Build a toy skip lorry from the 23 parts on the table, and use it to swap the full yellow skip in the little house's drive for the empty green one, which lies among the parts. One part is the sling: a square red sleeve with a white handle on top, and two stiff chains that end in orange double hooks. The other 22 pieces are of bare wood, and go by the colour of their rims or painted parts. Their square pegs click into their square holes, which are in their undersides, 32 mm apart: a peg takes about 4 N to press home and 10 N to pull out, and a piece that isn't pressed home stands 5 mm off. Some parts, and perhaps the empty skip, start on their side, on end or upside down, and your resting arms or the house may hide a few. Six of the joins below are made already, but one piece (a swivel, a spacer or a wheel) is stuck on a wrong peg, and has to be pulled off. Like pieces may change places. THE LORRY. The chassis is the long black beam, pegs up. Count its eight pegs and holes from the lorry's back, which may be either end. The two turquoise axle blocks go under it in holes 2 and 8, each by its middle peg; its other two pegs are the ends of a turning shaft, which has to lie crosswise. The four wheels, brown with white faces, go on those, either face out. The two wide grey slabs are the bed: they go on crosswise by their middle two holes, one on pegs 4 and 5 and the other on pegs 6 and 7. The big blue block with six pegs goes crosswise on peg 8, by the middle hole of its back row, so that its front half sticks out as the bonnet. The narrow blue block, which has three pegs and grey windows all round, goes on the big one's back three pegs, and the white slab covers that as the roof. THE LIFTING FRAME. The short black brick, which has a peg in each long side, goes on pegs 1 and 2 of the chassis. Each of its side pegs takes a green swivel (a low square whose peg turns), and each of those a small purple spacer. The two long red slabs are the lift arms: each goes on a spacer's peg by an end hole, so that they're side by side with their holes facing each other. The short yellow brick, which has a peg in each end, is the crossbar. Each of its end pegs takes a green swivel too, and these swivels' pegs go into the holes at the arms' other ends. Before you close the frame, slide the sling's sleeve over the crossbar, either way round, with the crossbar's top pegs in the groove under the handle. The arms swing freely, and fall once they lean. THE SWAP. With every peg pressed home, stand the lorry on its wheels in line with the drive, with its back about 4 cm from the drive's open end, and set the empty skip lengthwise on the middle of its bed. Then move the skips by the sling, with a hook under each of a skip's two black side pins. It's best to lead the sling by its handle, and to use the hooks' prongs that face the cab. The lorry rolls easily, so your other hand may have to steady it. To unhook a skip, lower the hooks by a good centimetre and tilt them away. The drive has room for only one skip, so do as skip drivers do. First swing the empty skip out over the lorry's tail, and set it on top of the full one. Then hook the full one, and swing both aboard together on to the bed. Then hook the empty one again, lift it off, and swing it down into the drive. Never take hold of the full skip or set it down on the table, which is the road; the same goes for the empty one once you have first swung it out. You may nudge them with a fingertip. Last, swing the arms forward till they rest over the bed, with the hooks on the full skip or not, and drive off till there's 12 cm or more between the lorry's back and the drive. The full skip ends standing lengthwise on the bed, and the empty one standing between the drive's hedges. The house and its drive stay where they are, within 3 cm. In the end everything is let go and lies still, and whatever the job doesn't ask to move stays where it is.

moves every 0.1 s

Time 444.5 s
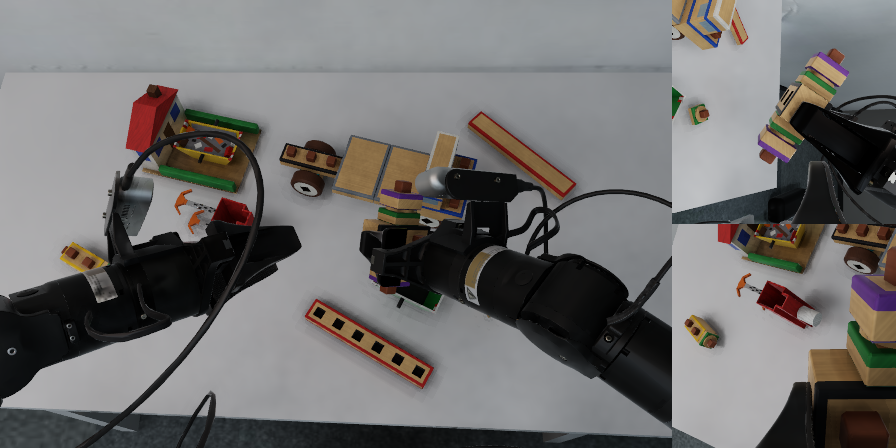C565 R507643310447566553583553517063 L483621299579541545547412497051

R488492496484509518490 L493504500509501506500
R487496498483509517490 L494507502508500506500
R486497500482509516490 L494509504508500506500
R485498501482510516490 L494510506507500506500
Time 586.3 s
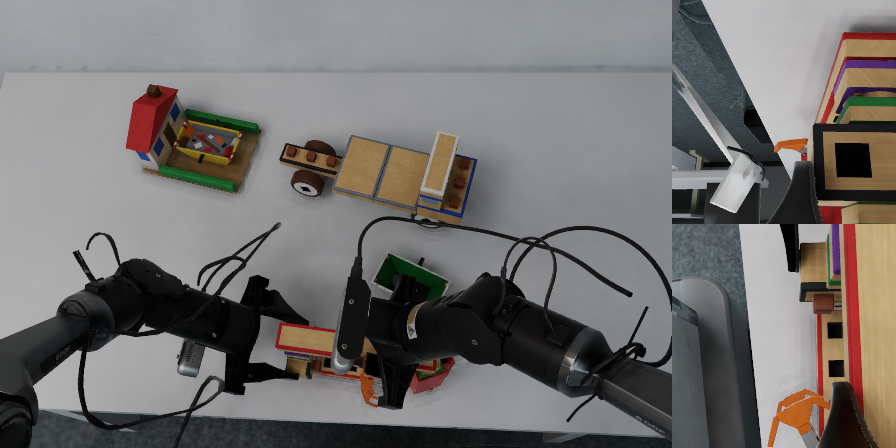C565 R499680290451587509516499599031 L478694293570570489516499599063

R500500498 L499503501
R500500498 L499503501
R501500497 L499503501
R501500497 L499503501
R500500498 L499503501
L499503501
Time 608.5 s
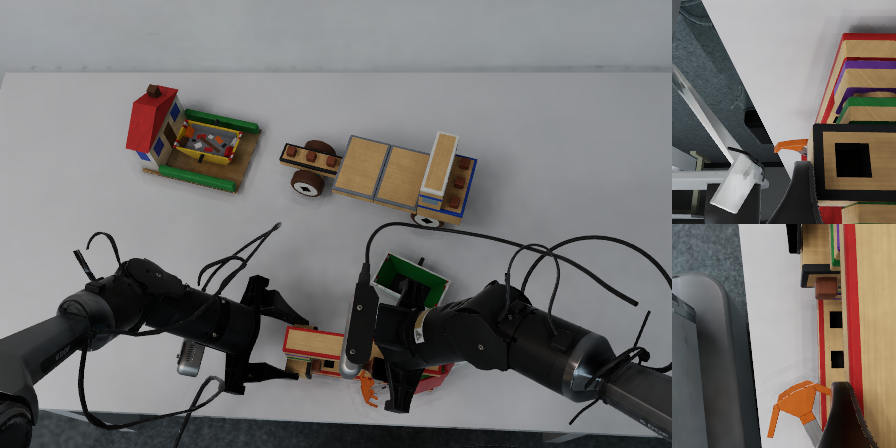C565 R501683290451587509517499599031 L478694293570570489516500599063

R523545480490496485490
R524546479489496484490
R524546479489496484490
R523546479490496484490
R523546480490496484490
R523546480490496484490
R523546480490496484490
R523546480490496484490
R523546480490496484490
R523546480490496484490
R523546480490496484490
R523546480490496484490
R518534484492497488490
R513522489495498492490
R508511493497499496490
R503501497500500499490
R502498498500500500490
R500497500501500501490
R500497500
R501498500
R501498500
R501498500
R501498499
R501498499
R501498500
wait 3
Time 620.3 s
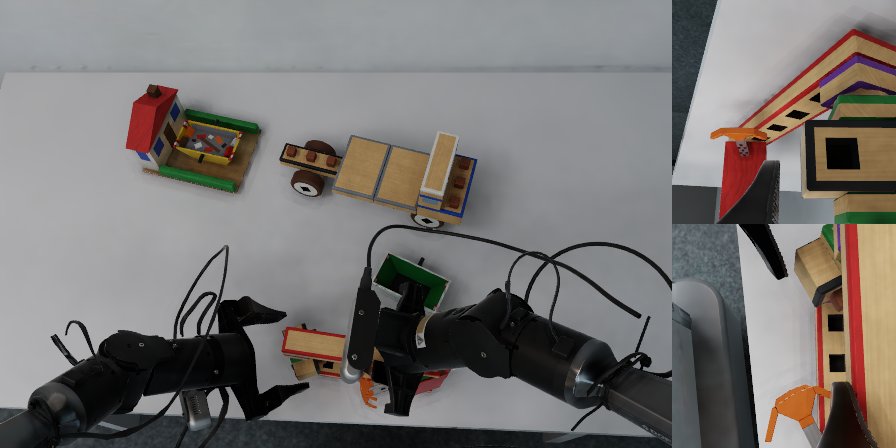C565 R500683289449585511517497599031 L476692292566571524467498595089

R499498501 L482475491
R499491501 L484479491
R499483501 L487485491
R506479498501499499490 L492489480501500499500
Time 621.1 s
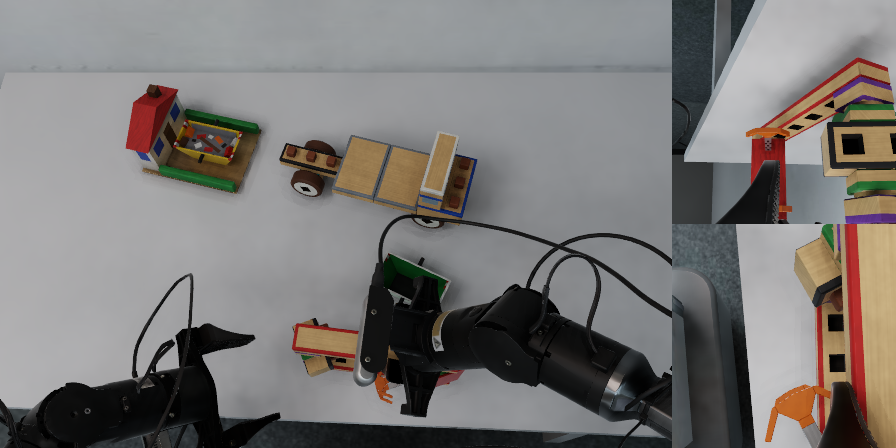C565 R505675289452586515514490599031 L469681281568567531466491594089

R511476515514493491490 L502469495514506499500
R505478519515493492490 L505464507514508501500
R501482517512494494490 L506465513514509502500
R499483518511494494490 L507464517514509503460
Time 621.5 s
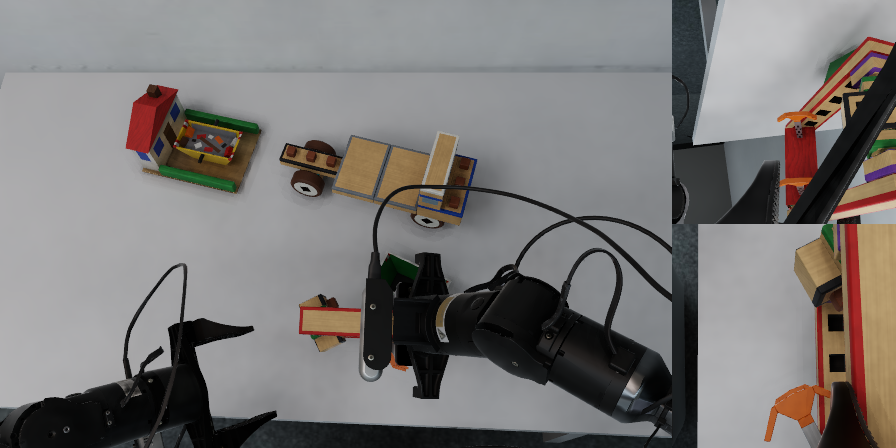C565 R507667295457586526506474596031 L470670283570561536473477593082

R498483519512493493490 L507465520514510505460
R498486518511494493490 L506469519512509505460
R497486520512494492490 L506469521513510505460
R497486522512494491490 L506468523513510506460
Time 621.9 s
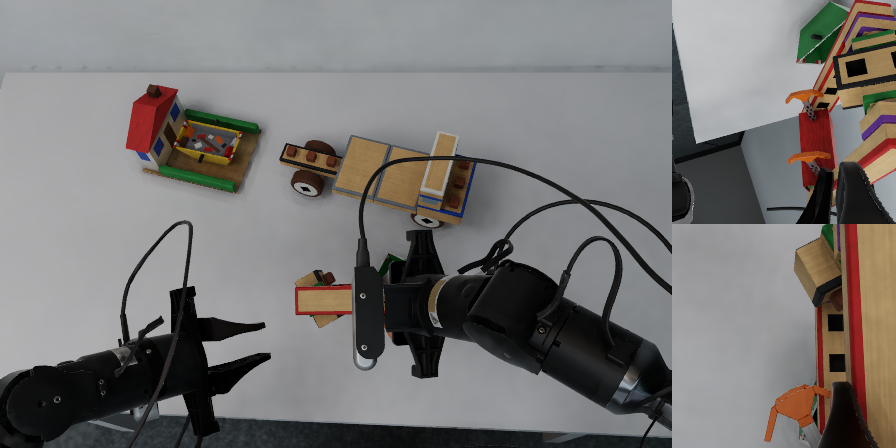C565 R506662301460585535499462592031 L472659289571560537484462591015

R497487521512494492490 L506471522512510505476
R497487523512494491490 L506472525512510505495
R496487524513494490490 L505473528513510506500
R497488524512494490490 L505474527512509506500
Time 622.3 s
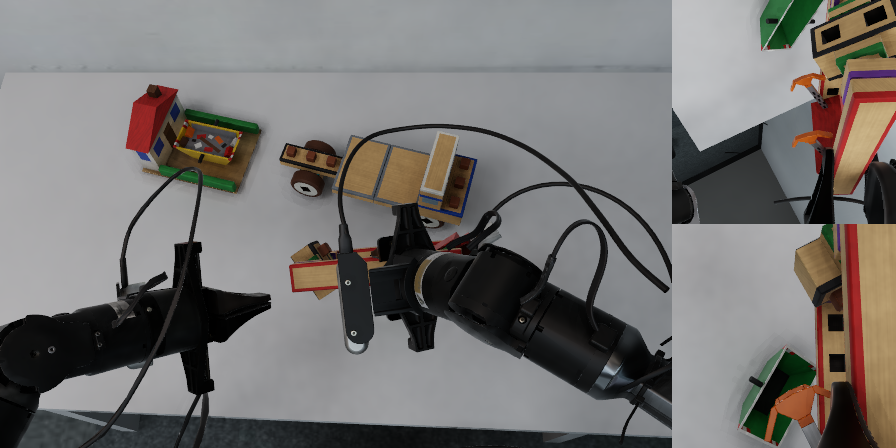C565 R505657308465583543490450586031 L474650298571559538497449586000

R496488526513494489490 L506476530511509506500
R495489528514494488490 L505478534511510507500
R495491526513495488490 L504482533510510507500
R495491527513496487490 L503486535510510507500
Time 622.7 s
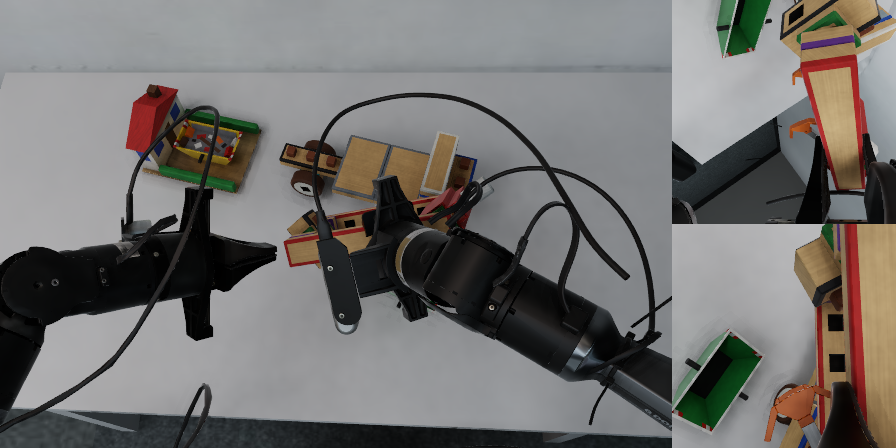C565 R503654317471580553479441578031 L476643309571560537509440580000

R494491528514496487490 L503489538510510507500
R495492526513496488490 L502489536510509507500
R494492527513496487490 L502492537509509507500
R493493528513496485490 L501495539509509507500
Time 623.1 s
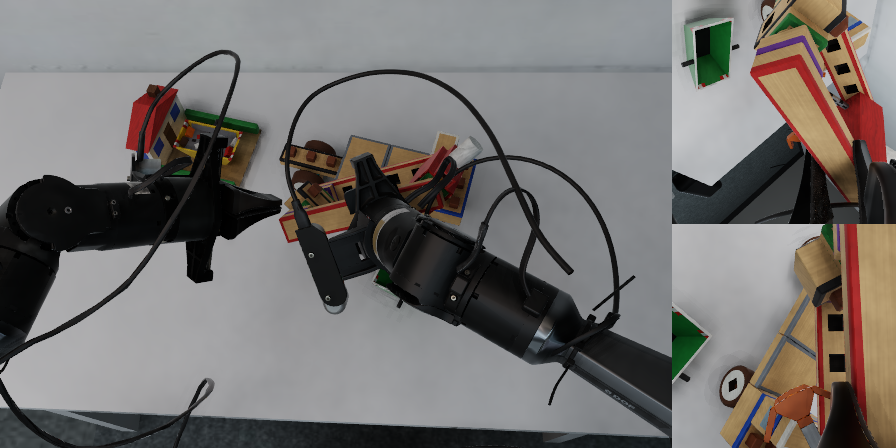C565 R501652325478575562468434569031 L477641322570561536521434572000

R494494526512496486490 L500498536508508506500
R494497526512496485490 L499504536506508507500
R493498528513496485490 L499507538505508507500
R493499525512497486490 L499508534504507506500
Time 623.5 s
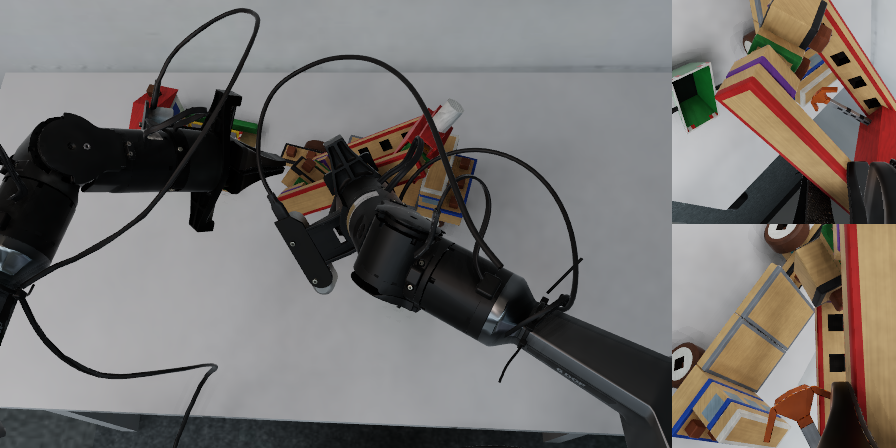C565 R498652333485570569456432559031 L478643335569564534532432566000

R492502525511497485490 L499513533503507506500
R490504525511496484490 L499517533503507506500
R491505523510496484490 L498517530502506505500
R491507522511496484490 L497520530501505505500
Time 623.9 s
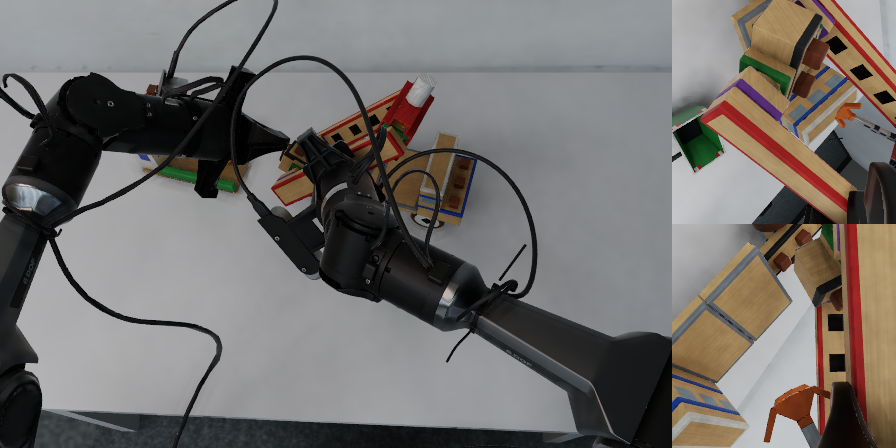C565 R494654340490565575443434550031 L477649345567568530540433562000

R491507523511497484490 L497523530501505505500
R491506521511497485490 L498522528501505505500
R490506521511497484490 L497525528501506505500
R490506521512496484490 L496526528501506505500
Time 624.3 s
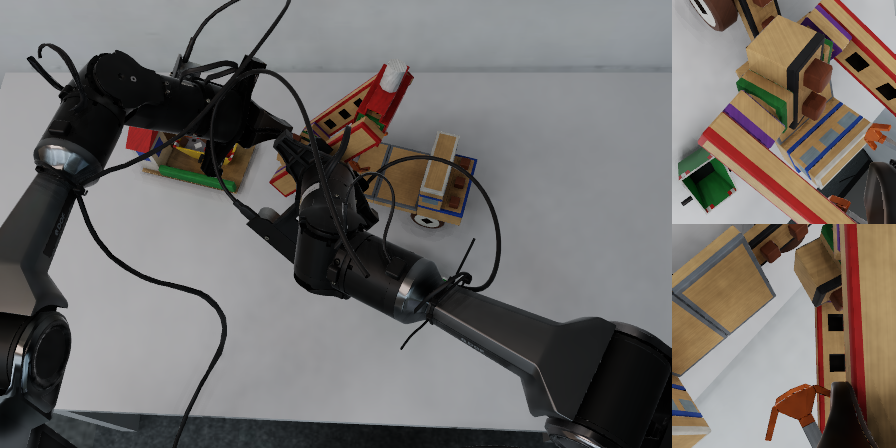C565 R490659346496559581432439541031 L477658355565571527546435560000

R491505520511496484490 L496525526501506505500
R491505518511497485490 L497526523501506504500
R491503516510497487490 L498523519501505504500
R493502513509498488490 L498520516501504503500
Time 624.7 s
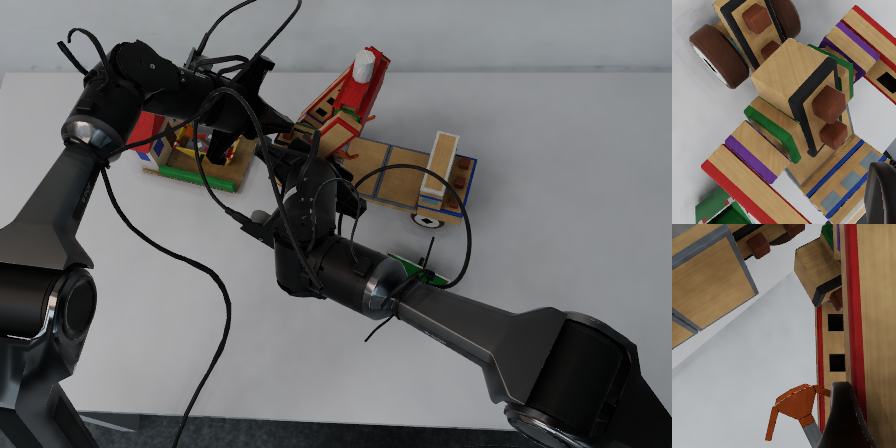C565 R486663351499552585422446532031 L476667363563574523552438558000

R495500512508498489490 L498516514501504503500
R496499510507499491490 L498512512501503502500
R499496508506499493490 L499506507501503501500
R501498506505500495490 L499502504
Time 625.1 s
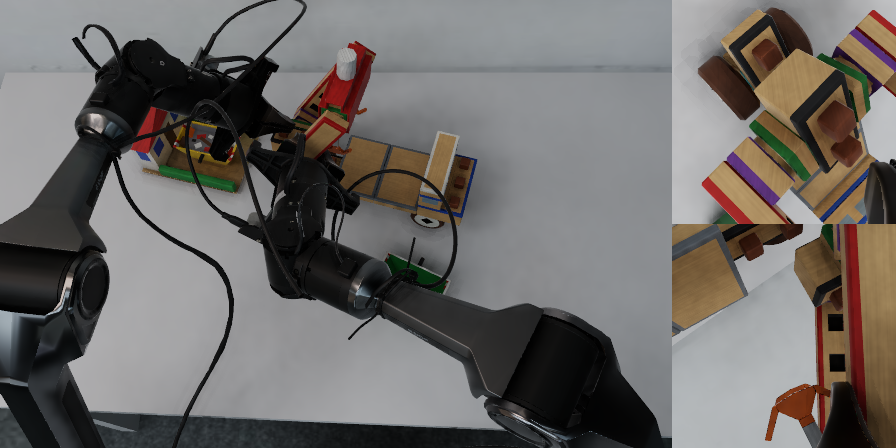C565 R484665353499549587418450527031 L475672366562576521555439557000

R501499505504500496490 L500500503
R502502504504501496490 L500499503
R502505504503501496490 L500500502
R502506504503501497490 L500500502501501501500
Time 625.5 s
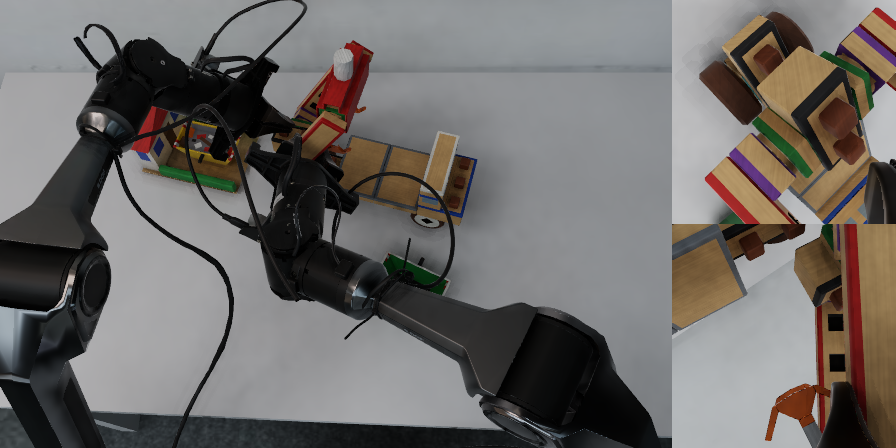C565 R483666354500548588416452526031 L475673367562576521556439556000

R502506503503501497490 L500500503
R502504503503501497490 L500499502
R503500503503501497490 L501498501
R503498502503501497490 L501498501
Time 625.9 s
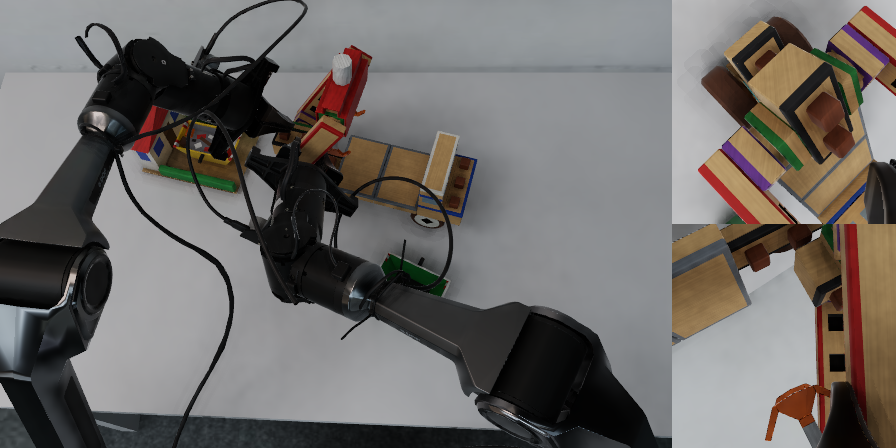C565 R483669354500547588416452526031 L475674367561576521556439556000

R503497502503501497490 L501497501
R503497502503501498490 L501497501
R503497503503501498490 L501498500
R503498502
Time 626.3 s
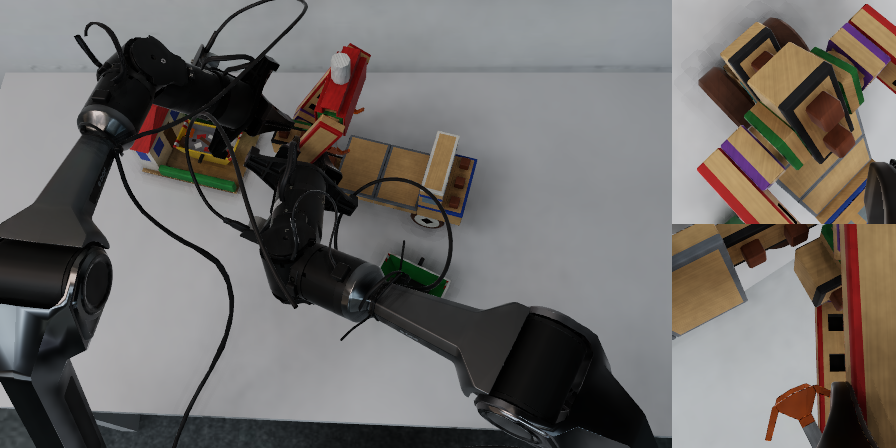C565 R483668354500546589416452525031 L475673367561576521557439556000

R503499501
R503500501
R502500501
R502500500
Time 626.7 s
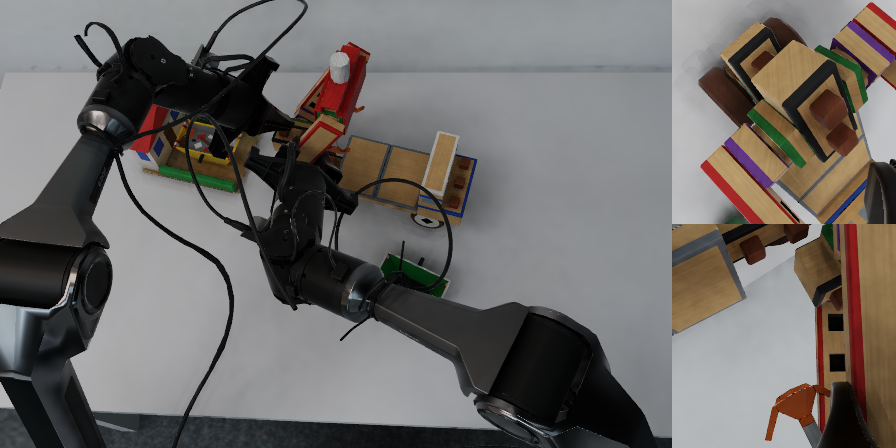C565 R483668355500545589415453524031 L475673367561576521557439556000

R502499500
R502499500
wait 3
R500502500
R500505499
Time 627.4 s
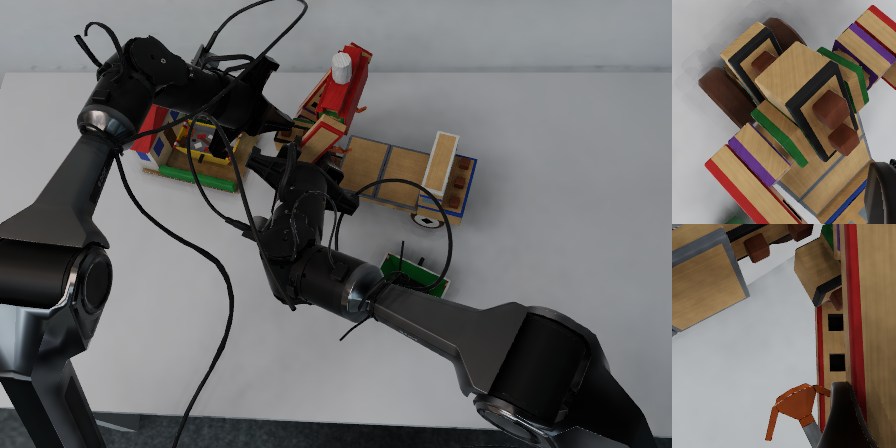C565 R484668355501545589415453525031 L475673367561576521557439555000

R500506499
R500506499
R499504499
R499503499
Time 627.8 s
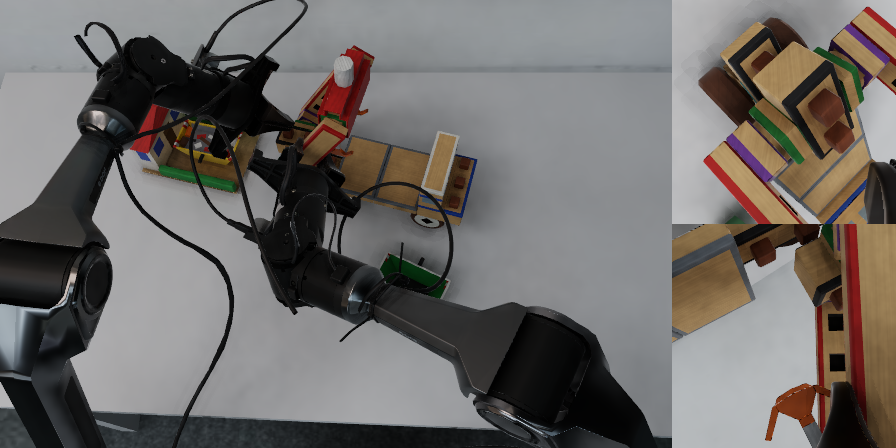C565 R484669354502545589416453525031 L475673367561576521557439555000

R498502500
R499502500
R499502500
R499502500
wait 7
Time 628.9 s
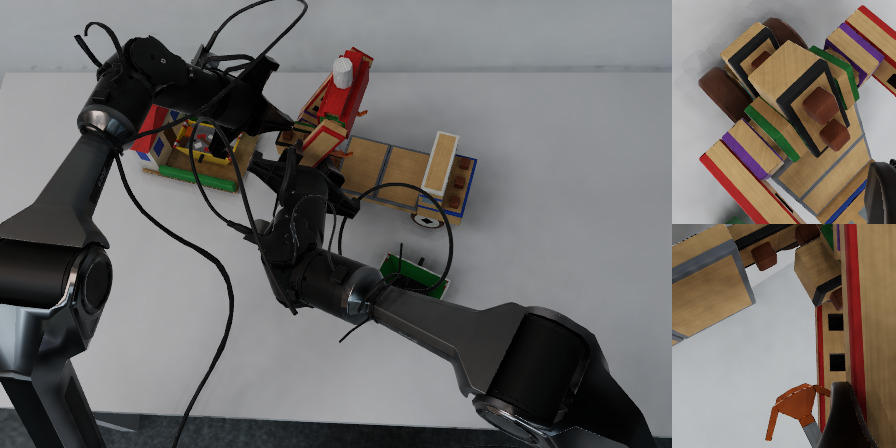C565 R484670354501545589415453525031 L475673367561576521557439555000

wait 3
R499501500
R498501500
hold
hold
R499498500
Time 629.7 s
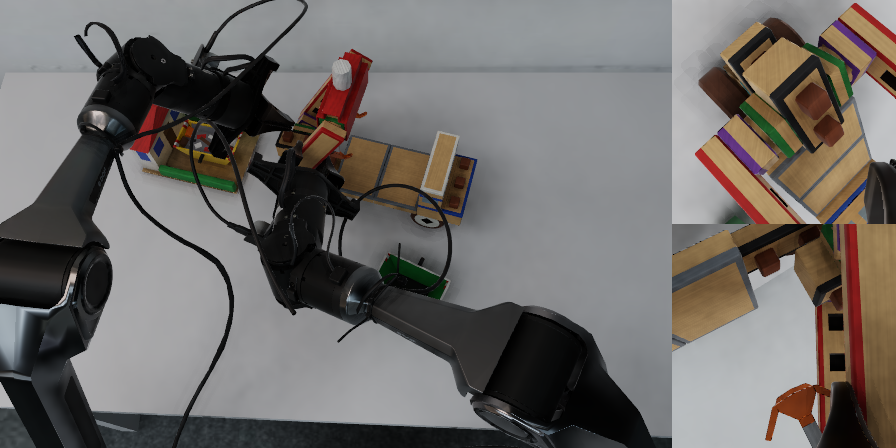C565 R484671354502545589415453525031 L475673367561576521557439555000

R499497500
R499497500
R499497500
R499498500
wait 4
R501500500500501499490
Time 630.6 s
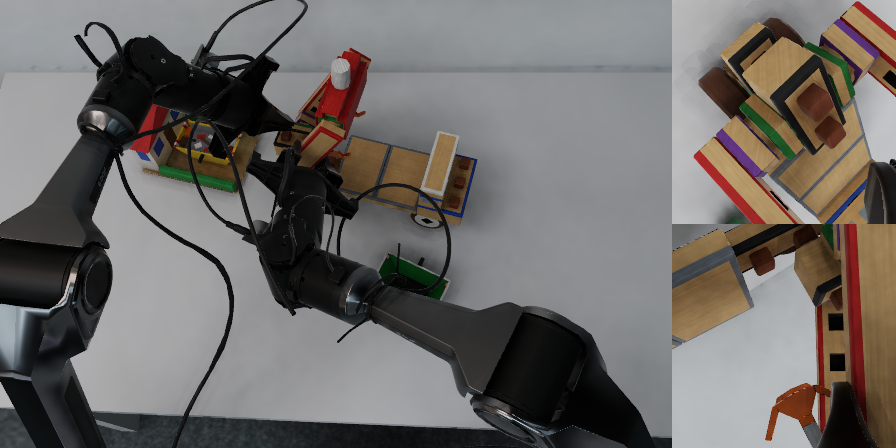C565 R483670354501545589415453525031 L475673367561576521557439555000

R502500499
R502500499
R503501500
R503501500
R503501500
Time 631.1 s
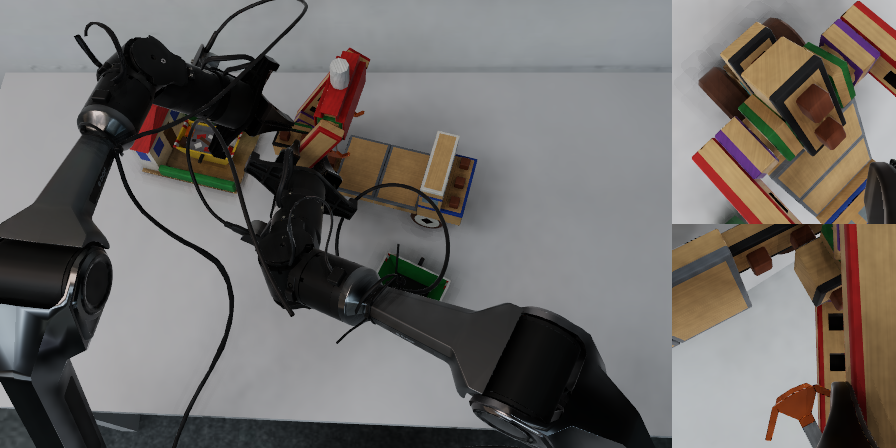C565 R483670354501545589415453525031 L475673367561576521557439555000

R503501500
R502501500
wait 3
R501503500
R501505500
R501506500
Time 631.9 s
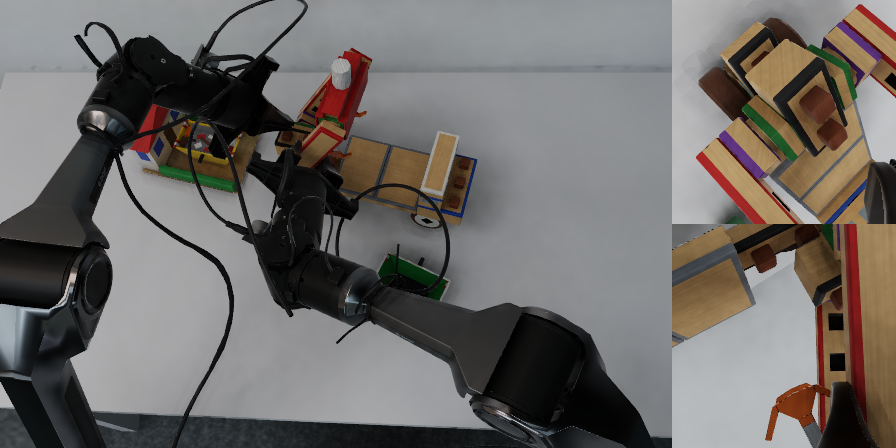C565 R484670354502545589415453525031 L475673367561576521557439555000

R501507500
R500505500
R500504500
R500503500
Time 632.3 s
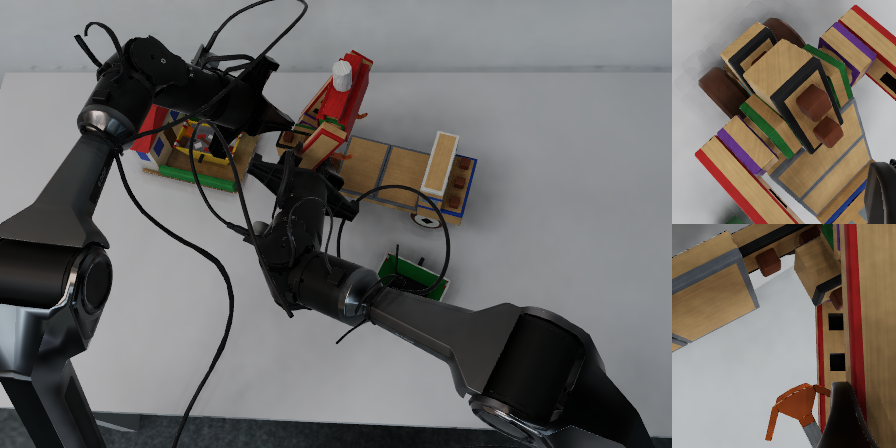C565 R484671354502545589415453526031 L475673367561576521557439555000

R500503500
R500503500
R500503500
R500503500
R499502500
hold
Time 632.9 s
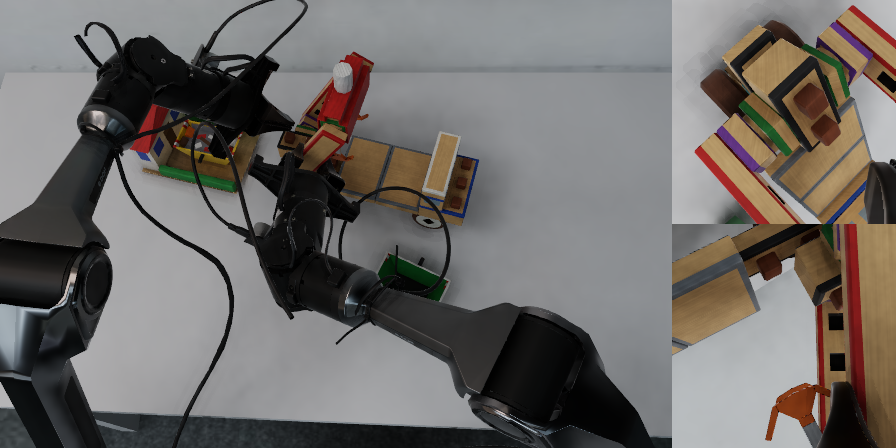C565 R484672354503545589415454526031 L475673367561576521557439555000

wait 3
R499502500
R500503501
R500503500
R500502500
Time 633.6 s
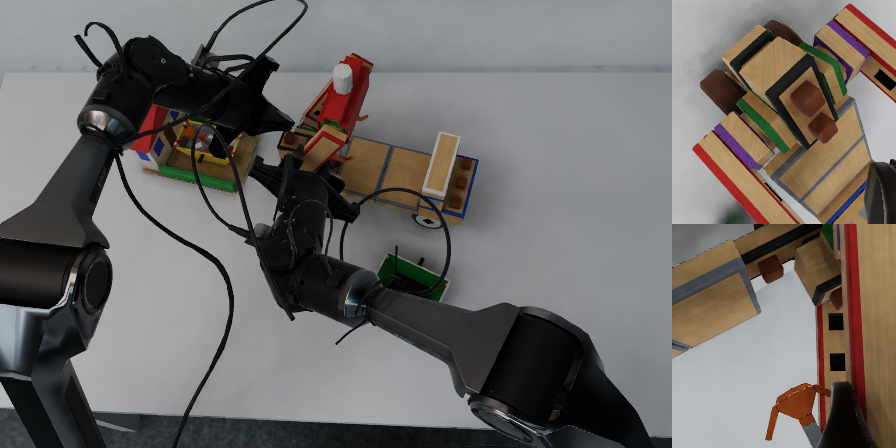C565 R484672354503545589415454526031 L475673367561576521557439555000

hold
hold
L502506501
R500500500 L505513501
L506518501
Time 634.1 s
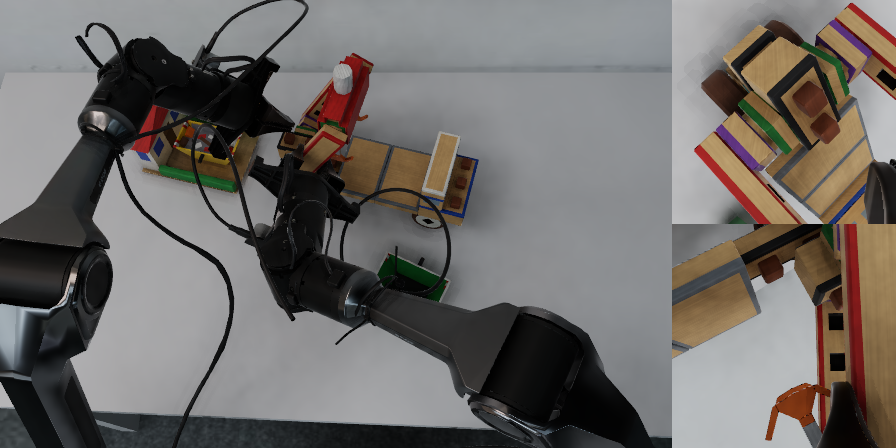C565 R484672354502545589415454525031 L475674367561576521557439555000

L508523501
R500499500 L509524503
L509524503
R500500499 L506521502
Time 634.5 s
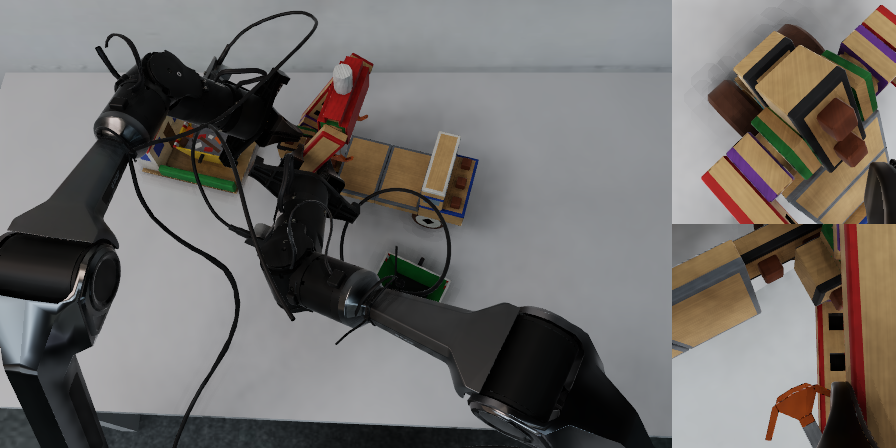C565 R484672354502545589415454525031 L477680367561577520558439555000

R500501499 L504519502
R500503500 L502518502
R500504500 L502517501
R500504500 L502514501
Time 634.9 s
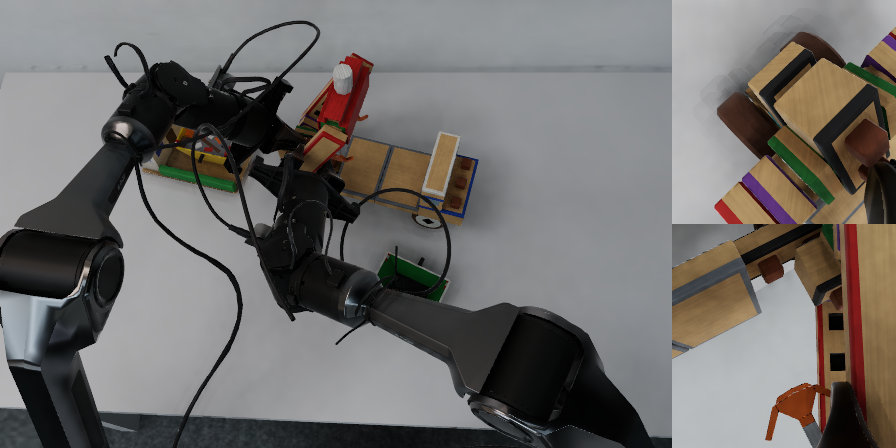C565 R484672354502545589415453525031 L478685367561576521558439554000

R501503500 L502511501
R501503500 L501509501
R501503500 L501509500
R501503500 L501509500
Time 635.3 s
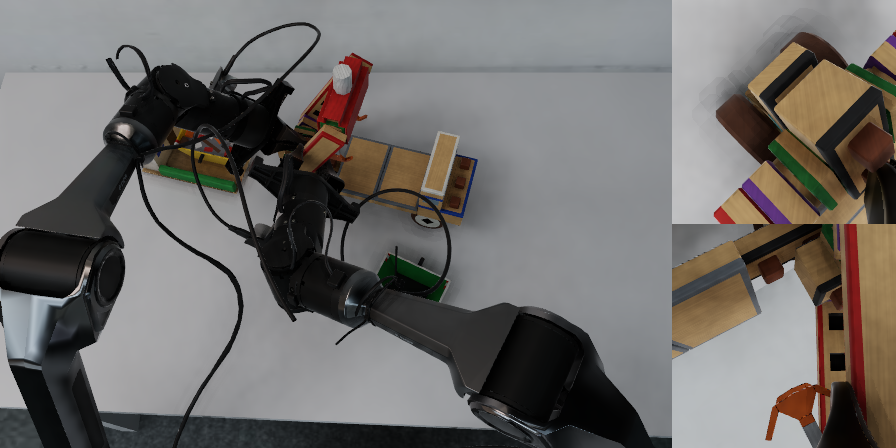C565 R484672354502544590415453525031 L478685368561576521558439554000

R500503500 L501509500
R500503499 L501509500
R500503499 L501510500
R500503500 L500509500
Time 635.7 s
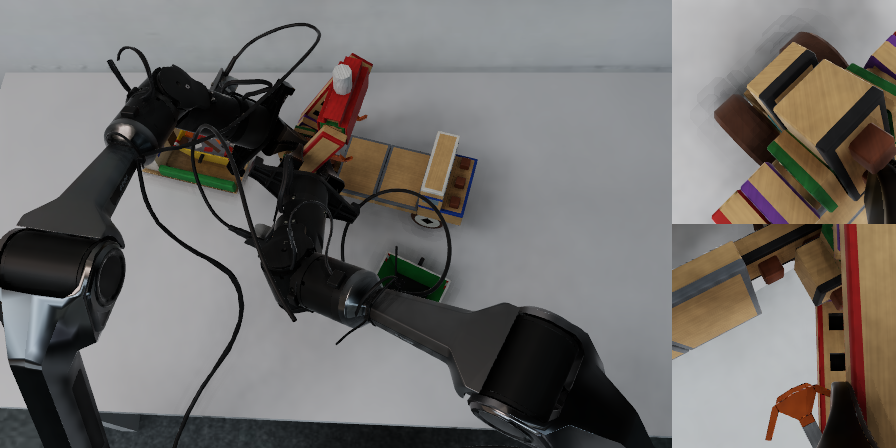C565 R484673354502544590415453525031 L478686368562576521557438554000

R500502500 L499509500
R500502500 L500510500
R500502500 L500510500
R500502500 L499514499498500501500
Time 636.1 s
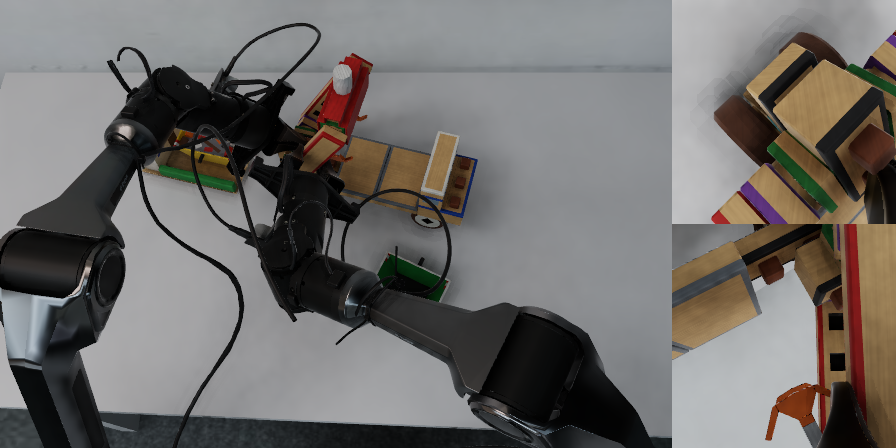C565 R484673354502544590415453525031 L478686368562576521557438554000

L498519498496500502500
L498523497495500502500
L498527496494500502500
L497530496493500503500
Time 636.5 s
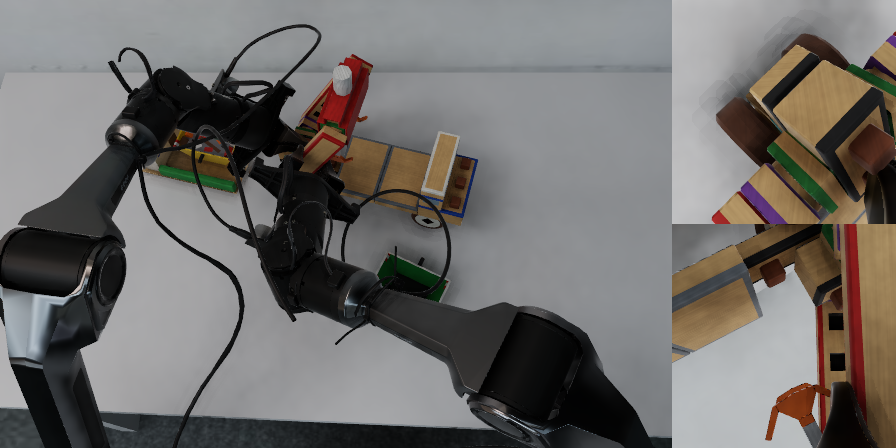C565 R484673354502545589415454525031 L479687368562576521557438554000

L497533495492500503500
R500498500 L496535494491500504500
R500497500 L495538493490501504500
R500498500 L495538493491500504500
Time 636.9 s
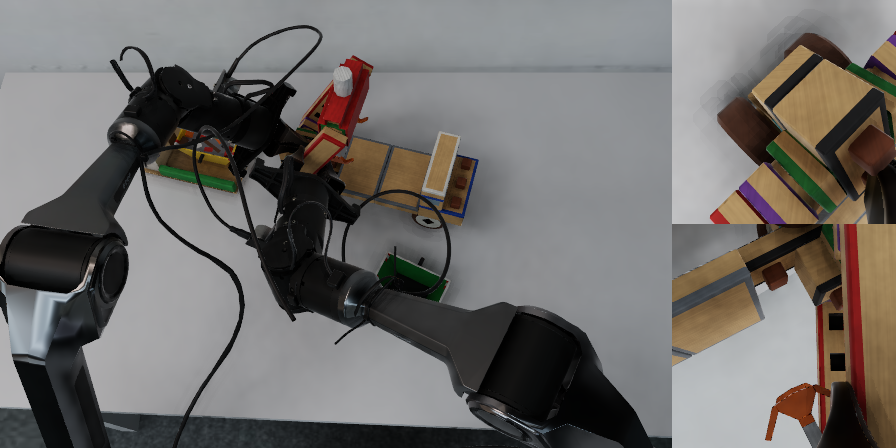C565 R484674354502545589415454526031 L479687368562576519557439555000

R500498500 L494541492491500505500
R500498500 L494544492490500505500
L494546491490500505500
R500498500 L494548491489501506500
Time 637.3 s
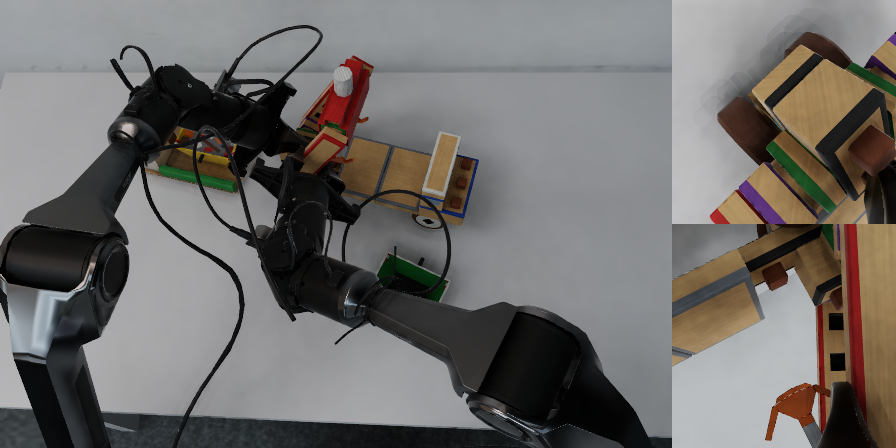C565 R484674354503545589415454526031 L479687368563576519557439555000

L493551490489501506500
L492554490488500506500
L492553490489500506500
L492553490489500506500
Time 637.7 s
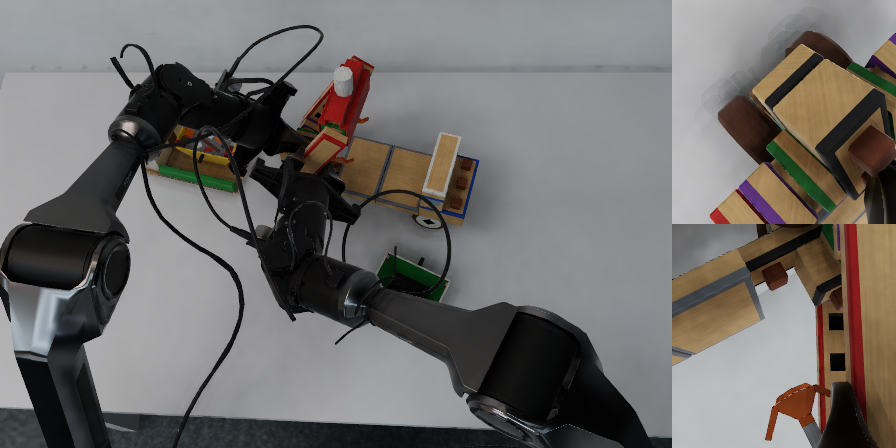C565 R484674354503545589415454526031 L479687368563576518558440555000

L492553490489500507500
L492553490489500507500
L492553490489500506500
L492553490489500506500
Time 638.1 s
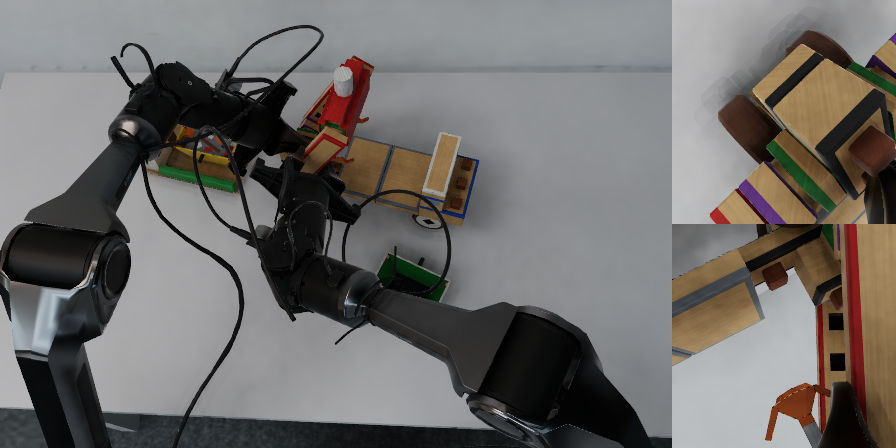C565 R484674354503545589415454526031 L479687368563576517558440555000

L492553490489500507500
L492553490489500507500
L492553490490500506500
L492553490490500506500
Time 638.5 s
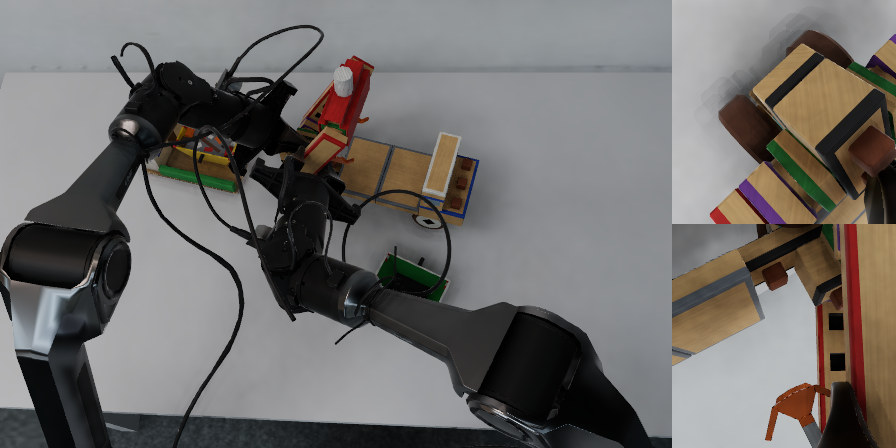C565 R484674354503545589415454526031 L479687368563576517558440555000

L492553490490499507500
L491537491492499506500
L490522493494499505500
L490519493495499505500
R500498500 L489507493496498504500
L490494494497499503500
L490490494498499502500
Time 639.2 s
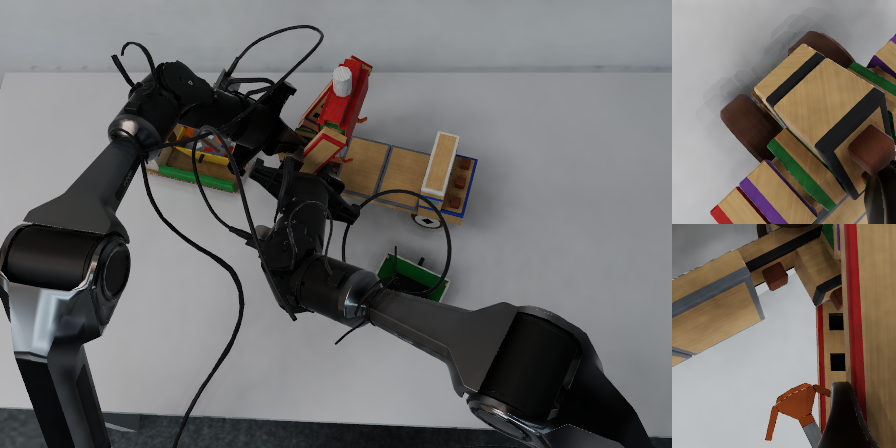C565 R484674354502545589415453525031 L478687367561577517558442557000

L491482496500499501500
L492476498
L494474499502499499500
R501498501 L496474501503499499500
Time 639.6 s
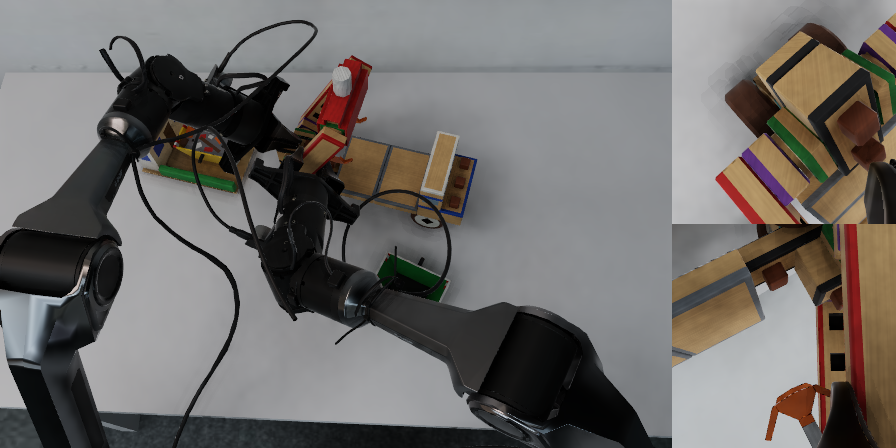C565 R484674354502545589415453525031 L476683366560578517558442557000

R501498501 L496478501503500499500
R501498501 L497480502
L497481501502500500500
L497481501503499500500
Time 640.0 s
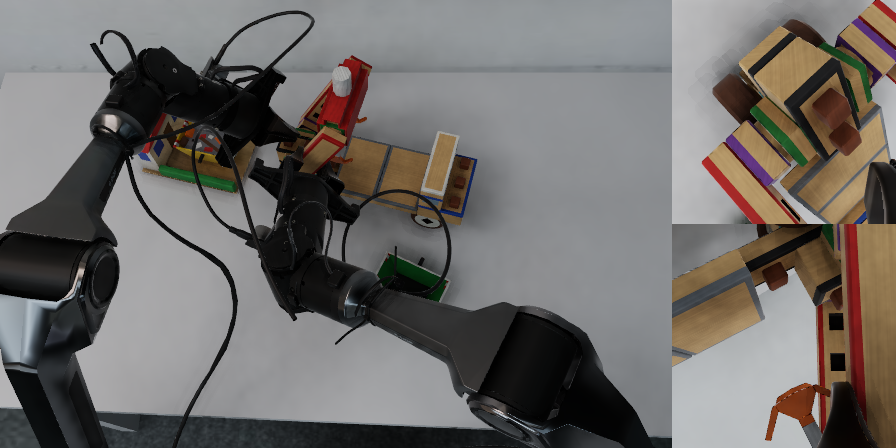C565 R484674354502545589415454525031 L476679367561577518558441557000

L497481501503499500500
L497482502
L497483502
L497486501
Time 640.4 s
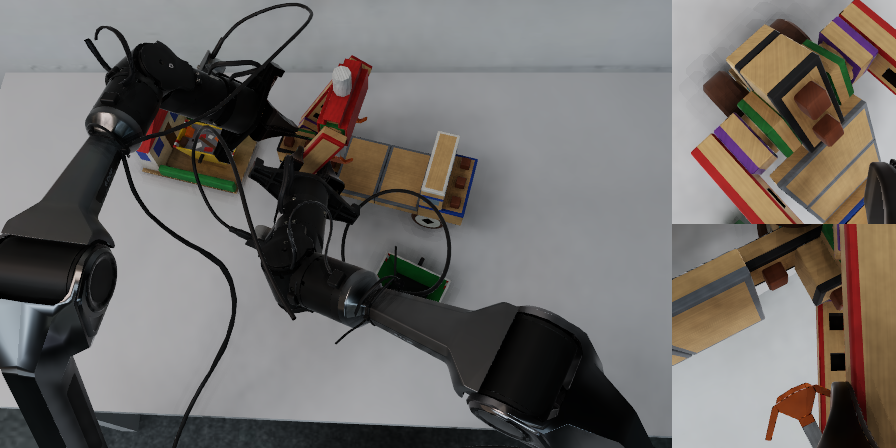C565 R484674354502545589415454525031 L476676367561577520557440556000

L497488500
L497490500
L497491501
L497491501
L497491501
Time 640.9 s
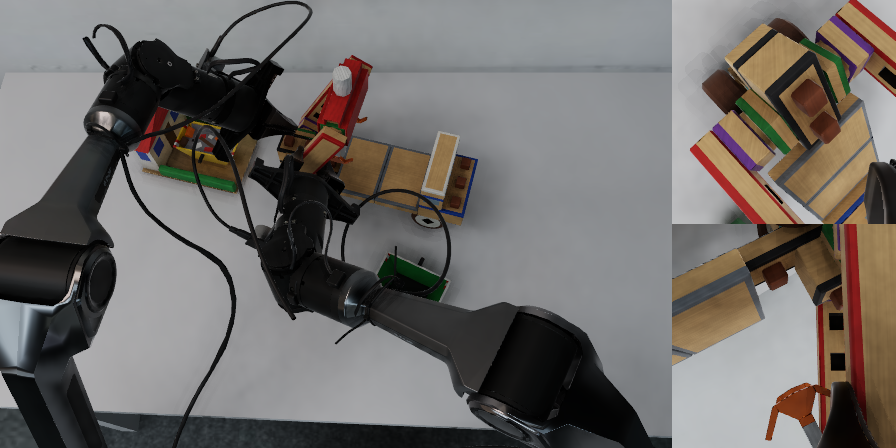C565 R484674354502545589415454526031 L476675367561577520557440556000

L498492500
L499495500
L499497500
hold
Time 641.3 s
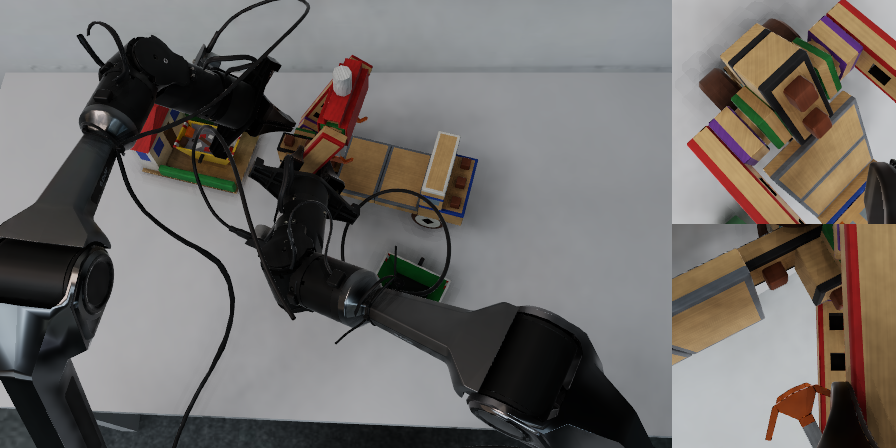C565 R484673354502545589415454526031 L475673367561577521557439555000

hold
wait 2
L502492499502501501500
L504484498503502502500
L507472494508505505500
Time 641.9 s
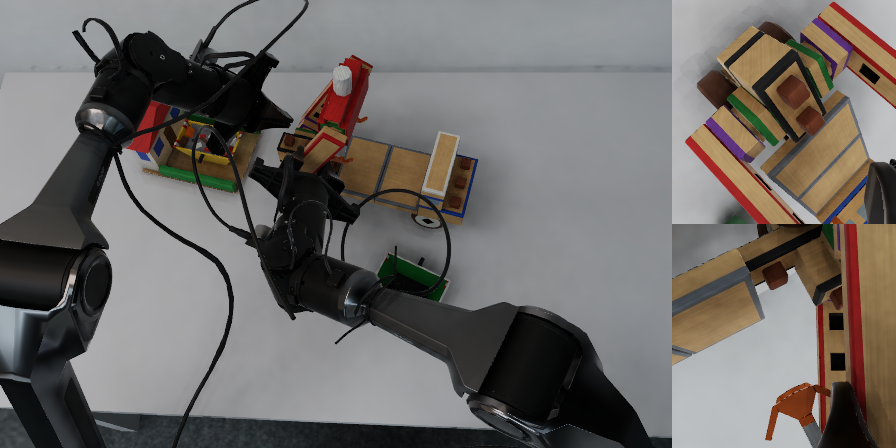C565 R484673354502545589415454526031 L475670367560577522558439554000

L510463489512508509500
L512458486516510511500
L512456485517510512500
L510456485518510512540
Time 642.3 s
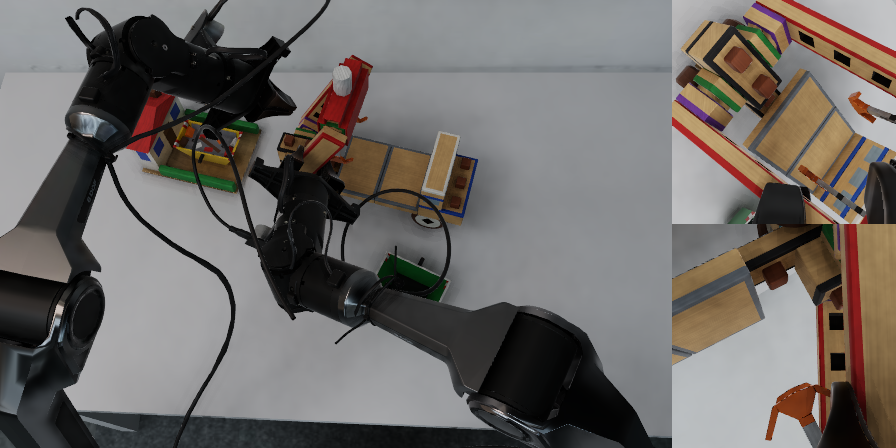C565 R484673354502545589415454526031 L478656363554579530570439536006

L508456485518510512540
L506455483518509512536
L505454482519508512516
L504456483519508512505
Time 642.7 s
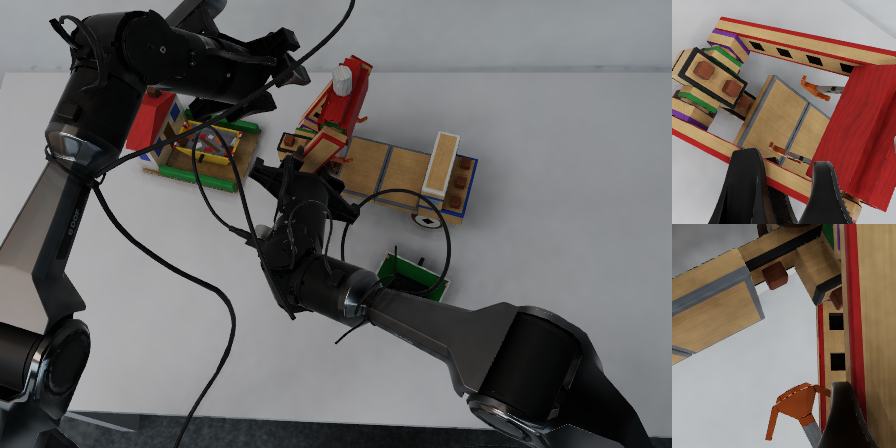C565 R484673354502545589415454526031 L479640358547578542580442517047

L504459484519508512500
L504468488518507514500
L504475491518507515500
L507487497516507517500
